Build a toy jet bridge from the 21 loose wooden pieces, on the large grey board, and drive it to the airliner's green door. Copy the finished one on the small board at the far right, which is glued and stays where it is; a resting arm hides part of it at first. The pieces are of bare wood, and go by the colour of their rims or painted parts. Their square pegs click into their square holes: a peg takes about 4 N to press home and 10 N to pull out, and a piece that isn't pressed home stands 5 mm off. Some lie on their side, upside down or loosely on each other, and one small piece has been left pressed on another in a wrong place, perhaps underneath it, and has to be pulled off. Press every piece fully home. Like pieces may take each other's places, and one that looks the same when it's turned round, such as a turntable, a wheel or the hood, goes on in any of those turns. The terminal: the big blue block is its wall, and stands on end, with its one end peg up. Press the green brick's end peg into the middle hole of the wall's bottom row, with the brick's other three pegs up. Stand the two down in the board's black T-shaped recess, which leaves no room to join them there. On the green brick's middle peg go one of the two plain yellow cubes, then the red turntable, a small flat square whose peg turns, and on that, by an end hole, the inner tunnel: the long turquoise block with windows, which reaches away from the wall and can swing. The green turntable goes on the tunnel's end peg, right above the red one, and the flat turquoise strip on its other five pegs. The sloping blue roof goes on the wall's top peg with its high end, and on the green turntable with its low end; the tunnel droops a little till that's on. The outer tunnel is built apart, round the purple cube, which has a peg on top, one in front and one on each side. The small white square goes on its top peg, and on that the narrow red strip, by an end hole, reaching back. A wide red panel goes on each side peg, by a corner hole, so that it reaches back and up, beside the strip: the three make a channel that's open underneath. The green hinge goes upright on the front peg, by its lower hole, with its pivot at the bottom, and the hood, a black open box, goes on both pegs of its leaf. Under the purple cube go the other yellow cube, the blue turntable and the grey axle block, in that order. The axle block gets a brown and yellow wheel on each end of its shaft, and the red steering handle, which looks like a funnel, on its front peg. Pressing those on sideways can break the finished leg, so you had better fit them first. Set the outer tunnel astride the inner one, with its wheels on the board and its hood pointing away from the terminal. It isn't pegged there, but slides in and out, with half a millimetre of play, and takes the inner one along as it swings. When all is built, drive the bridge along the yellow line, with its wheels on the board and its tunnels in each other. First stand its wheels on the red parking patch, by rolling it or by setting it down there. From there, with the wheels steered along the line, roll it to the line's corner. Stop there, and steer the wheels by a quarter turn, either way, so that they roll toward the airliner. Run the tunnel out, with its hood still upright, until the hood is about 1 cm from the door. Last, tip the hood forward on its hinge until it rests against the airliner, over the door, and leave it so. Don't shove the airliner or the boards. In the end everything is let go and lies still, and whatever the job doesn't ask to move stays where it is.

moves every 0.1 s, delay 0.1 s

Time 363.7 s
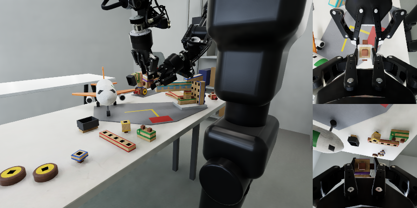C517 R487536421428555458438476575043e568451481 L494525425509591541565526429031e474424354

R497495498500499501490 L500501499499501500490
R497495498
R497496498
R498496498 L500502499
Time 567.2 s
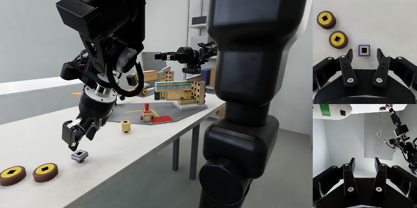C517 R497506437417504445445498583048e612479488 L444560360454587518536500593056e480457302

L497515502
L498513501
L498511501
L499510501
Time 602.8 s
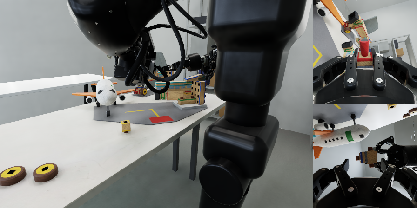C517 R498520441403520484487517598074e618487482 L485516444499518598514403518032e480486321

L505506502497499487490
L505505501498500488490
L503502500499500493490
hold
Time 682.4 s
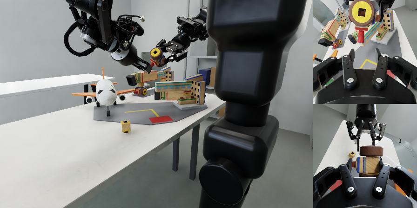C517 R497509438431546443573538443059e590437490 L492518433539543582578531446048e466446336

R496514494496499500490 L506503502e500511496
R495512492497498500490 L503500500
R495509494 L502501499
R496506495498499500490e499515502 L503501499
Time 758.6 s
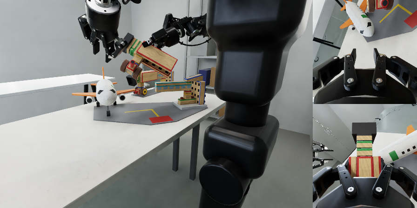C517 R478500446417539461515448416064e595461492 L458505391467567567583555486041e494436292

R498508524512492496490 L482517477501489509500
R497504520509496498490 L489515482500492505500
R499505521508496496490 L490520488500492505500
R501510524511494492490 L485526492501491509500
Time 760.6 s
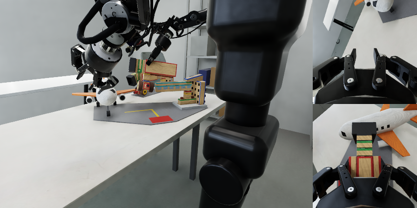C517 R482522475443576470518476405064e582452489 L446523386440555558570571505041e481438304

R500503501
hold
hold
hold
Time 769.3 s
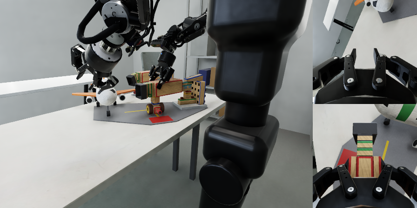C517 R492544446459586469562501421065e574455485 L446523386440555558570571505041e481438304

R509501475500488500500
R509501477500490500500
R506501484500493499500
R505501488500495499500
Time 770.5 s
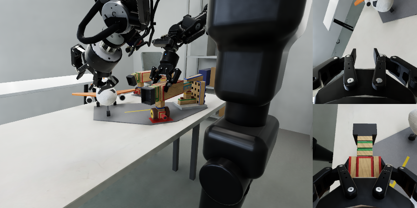C517 R497543430466585460578502438065e570454483 L446523386440555558570571505042e481438304

R502501497e496495498
hold
hold
hold
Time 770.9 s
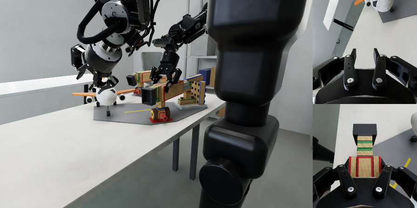C517 R498544429467585460579501438065e570453483 L446523386440555558570571505042e481438304

hold
R498501505500502500500
R496501510500504500500
R493501519500508500500
R492501526501511500500
R492501529501512499500
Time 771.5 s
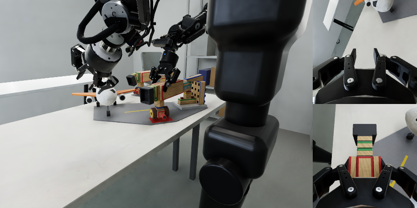C517 R495544435463585463573501432065e571453483 L446523386440555558570571505042e481438304

R492501527500511499500
R492500528500512500500
R493500528501513500500
R493500528500513500500
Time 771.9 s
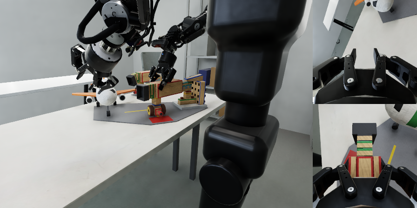C517 R492544447458586470559501419065e574454485 L446523386440555558570571505042e481438304

R492500526500513500500
R492500527500514500500
R493500525500512500500
R496500517500508500500
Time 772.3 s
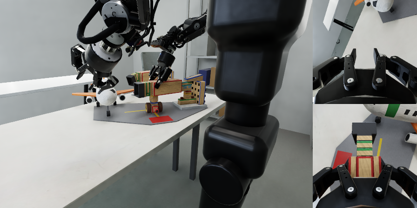C517 R489544455454586477546501411065e576455486 L446523386440555558570571505042e481438304

R497500514501507499500
R497500514500507499500
R497500513500507500500
R497500511500506500500
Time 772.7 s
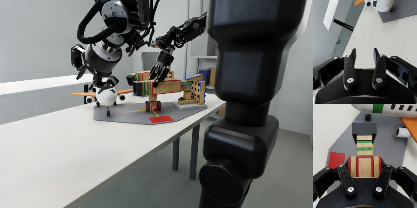C517 R488544461452586482537501407065e576455486 L446523386440555558570571505042e481438304

R498500509500504500500
R498500509500504500500
R498500508500505500500
R498500510500505500500
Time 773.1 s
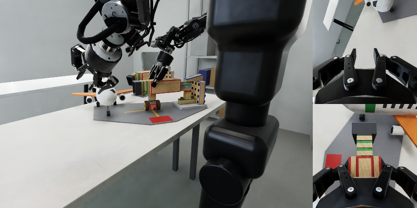C517 R487544464452586485532501405065e577456487 L446523386440555558570571505042e481438304

R499500507500503500500
R500500505
R500500503
R500500502
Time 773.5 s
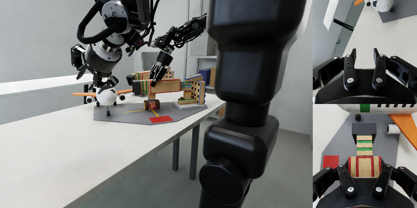C517 R487544465451586485530501405065e577456487 L446523386440555558570571505042e481438304

hold
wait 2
L507508511500503498460
L514516521501506496460
L516517524502507496471
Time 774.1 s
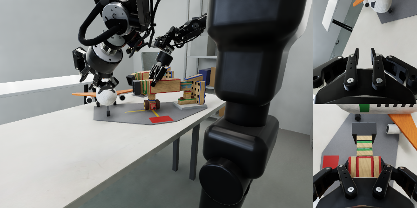C517 R487544465451586485530501405065e577456487 L450526391444556561572569502005e478440308

L516518524502506496490
L518519526502506495500
L521520528503506494500
L514513519502504496500e493516509
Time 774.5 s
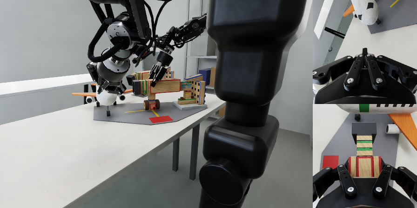C517 R487544466451586485530501405065e577456487 L456532399452557566576564499000e473444314

L514513518502504496500e495519507
L517517521504503494500
L522520526504504493500
L516513518503503495500
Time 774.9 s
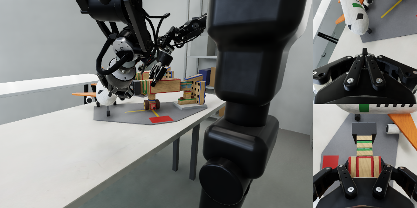C517 R487544466451586485530501405065e577456487 L463538408460558571581559498000e470451319

L516512518504502495500
L518515522505502493500e499525509
L524518527505503492500e500530510
L516513516503502495500
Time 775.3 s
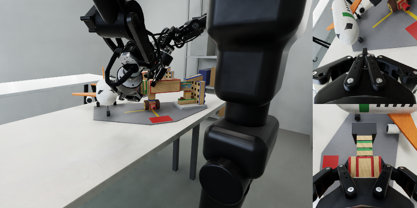C517 R487544466451586486530501405065e577456487 L470543417467556576586551499000e469460325

L518512517504501494500
L520513522505501492500
L526516527506501491500
L517511518504501494500e506524504
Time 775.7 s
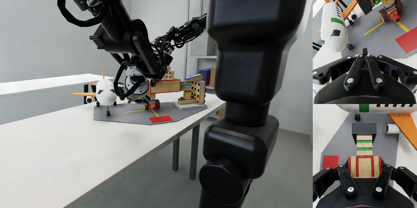C517 R487544466451586486530501405065e577456487 L478548425474554580590543501000e470469329

L518511517504500493500e508526502
L520514520505498491500
L527516525506499490500
L519510518505500493500
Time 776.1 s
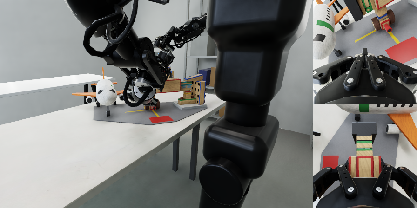C517 R487544466451586486530501405065e577456487 L485552432478551583594533505000e472478332

L519510517505499493500e512524505
L521512521506497491500e516530507
L528515524506497488500
L528515525506496488500
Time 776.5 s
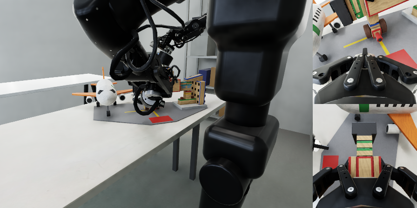C517 R487544466451586486530501405064e577456487 L493556440481547586598519511000e479489337

L528513526507495488500
L526511523506495489500
L520511521504496491500e523524510
L514509520503497492500e522520508
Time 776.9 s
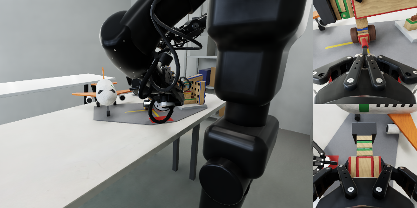C517 R487544466451586486530501405064e577456487 L501560448482543589598506517000e485497342

L511509516503497494500
L509507514502497495500
L508505511502498496500
L504503510
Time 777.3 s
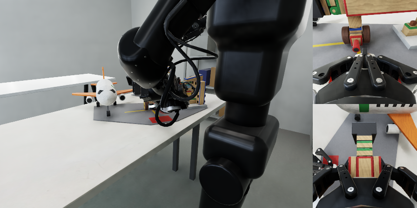C517 R487544466451586486530501405064e577456487 L504563454482542589598498521000e491502345

L500504508
L499502508
L498501508
L499501509
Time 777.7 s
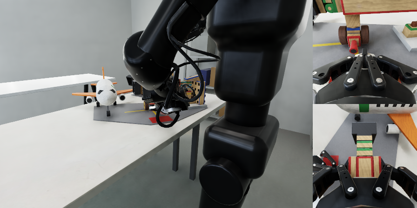C517 R487544466451586486530501405064e577456487 L504564456482542589598497521000e493504348

L498501508
L500500506
L500499503e504503499
L500499502
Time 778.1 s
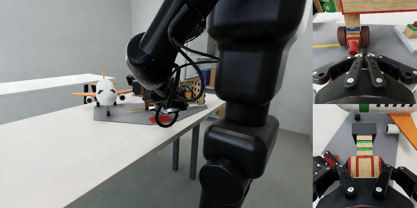C517 R487544466451586486530501405064e577456487 L503565458482541589598498521000e494504349

hold
hold
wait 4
L495499499
L490499498
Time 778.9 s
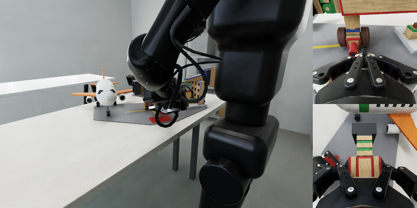C517 R487544466451586486530501405064e577456487 L504565458482541589598497521000e494504348

L486499496
L485499495
L486500495492499499500
L486500496484500498500
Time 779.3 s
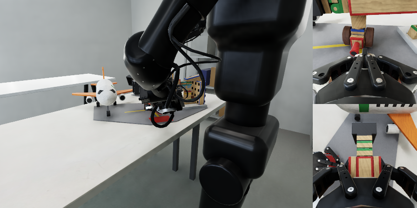C517 R487544466451586486530501405064e577456487 L499566456483550585598497521000e491502348

L486495499490500499500
L484494500
L485500499
L484500500
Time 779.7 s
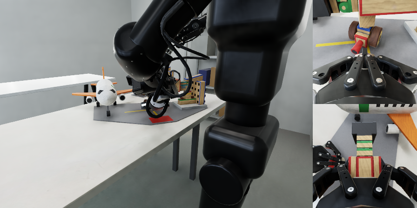C517 R487544466451586486530501405064e577456487 L495565456483554583598498521000e487499348

L484500501
L483500502
L484499503
L484499505
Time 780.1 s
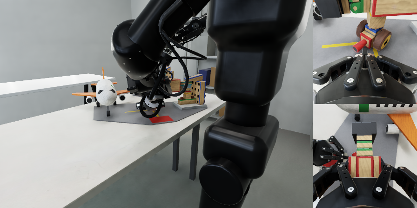C517 R487544466451586486530501405064e577456487 L489565457483554582598498521000e486498349

L486499506
L489499506
L492498506
L495499504
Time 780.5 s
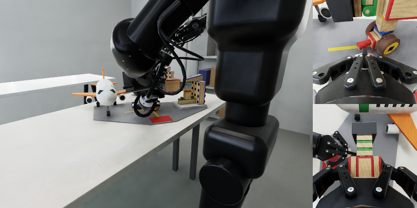C517 R487544466451586486530501405064e577456487 L485566459483554582598498522000e486497350

L496499504
L496499505
L494499507
L494499506
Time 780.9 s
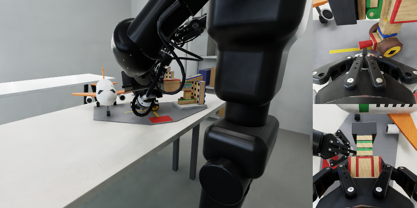C517 R487544466451586486530501405064e577456487 L483566461483554582598498522000e486497352

L497499504
L499499502
hold
hold
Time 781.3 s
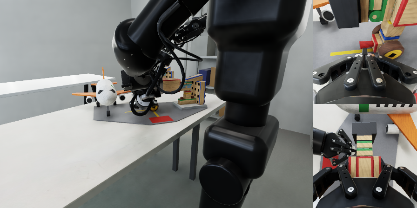C517 R487544466451586486530501405064e577456487 L483565462483554582598498522000e485497351

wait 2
L502493487
L505487473
L503491470
L490487466499500503500
L479478460499500505500
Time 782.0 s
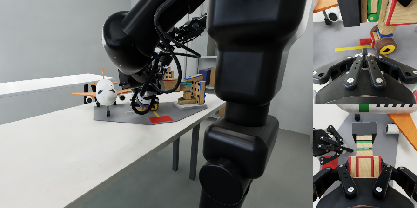C517 R487544466451586486530501405064e577456487 L484559452483553583598499521000e482493342

L473478460498498505500
L476482466498497504500
L480484470499497503500
L487491479
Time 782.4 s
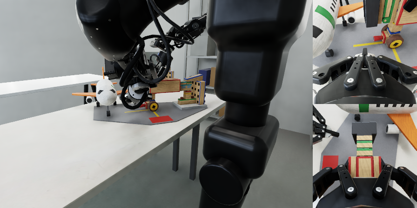C517 R487544466451586486530501405064e577456487 L474551438477553581597505524000e477485329

L487491479498497501500
L485486475498496501500
L480484470498495502500
L487491479498497501500
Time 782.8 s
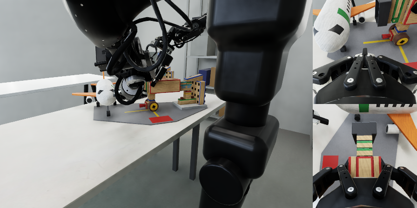C517 R487544466451586486530501405064e577456487 L468546431473554580596507528000e476480323

L488491479498496501500
L486486474499494500500
L482484469498493500500
L488491479498496501500
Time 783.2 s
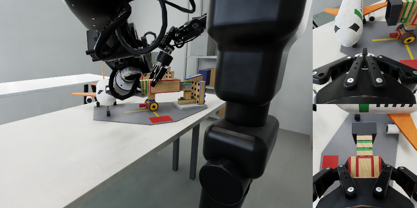C517 R487544466451586486530501405064e577456487 L463540422467555576593507535000e476473316

L488490479499495500500
L487487473499492499500
L482483467499490500500
L490490479499495500500
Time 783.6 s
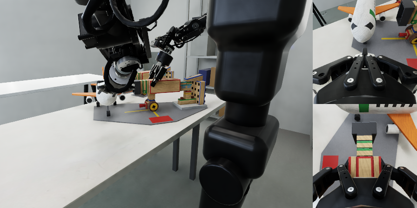C517 R487544466451586486530501405064e577456487 L457535413460556572590507544000e477466310

L490490479499494499500
L489486473500491498500
L485483467500489499500
L491491478499493499500
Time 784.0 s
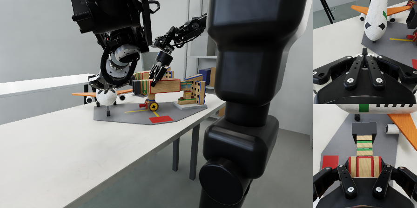C517 R487544466451586486530501405064e577456487 L452530404453557568584505554000e479459304

L492490479500492499500
L491488476501490498500
L490488475500490498500
L492490479500492499500
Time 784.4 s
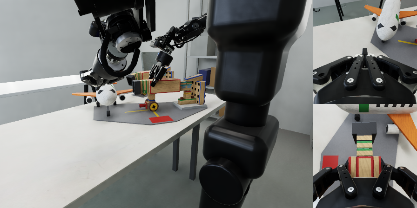C517 R487544466451586486530501405064e577456487 L448525395447558562577502564000e481452301

L496494488500496500500
L497496489500497499500
L497495489501496498500
L497495489501495499500
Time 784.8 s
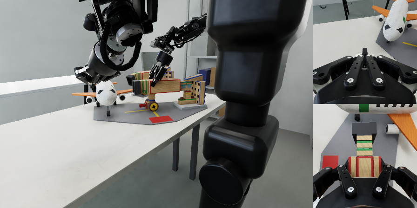C517 R487544466451586486530501405064e577456487 L446523391444558559573501568000e483448299

L498497491500496499500
L499497492500497499500
L498496492500497500500
L498497492500497499500
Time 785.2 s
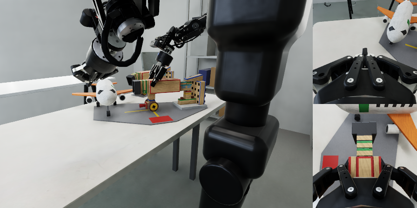C517 R487544466451586486530501405064e577456487 L445521388442558557570499572000e484445298

L498497493501497499500
L499498496
L500500497
L501501498
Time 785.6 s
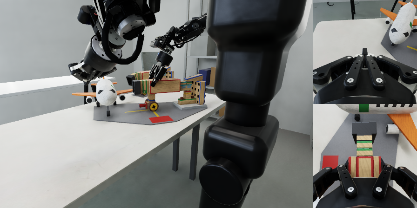C517 R487544466451586486530501405064e577456487 L444520387441558556568498574000e485444298

hold
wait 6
R500500500500500500490
hold
hold
